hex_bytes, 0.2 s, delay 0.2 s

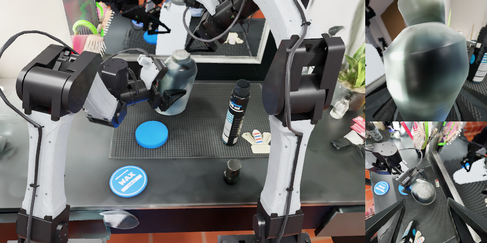R 52 432 684, -63 74 24, 29 -6 95, 80. L 5 583 693, 87 8 49, 48 13 -87, 84. Camera 699, 4 73 68, 100 -5 0

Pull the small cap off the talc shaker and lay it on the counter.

7FE80286D7F47FB8032E38087FC7FB7F97F37FC907
